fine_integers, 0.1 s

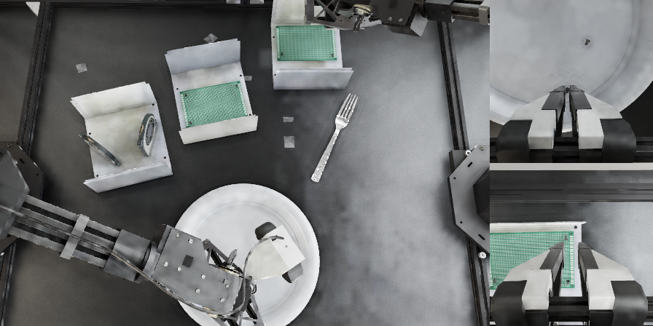R 352 -175 57, 43 -2 -90, 0 -100 2, 13. L -154 33 36, 1 1 -100, -83 -56 -2, 3. Camera -161 11 788, 29 -1 -96, 0 -100 1
35173,-17539,5724,30443,142,6959,1337,-15367,3290,3638,-27638,14582,-106,323

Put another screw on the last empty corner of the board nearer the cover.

32979,-17440,9466,30561,384,6994,1924,-12558,4005,6383,-27081,15616,-313,0
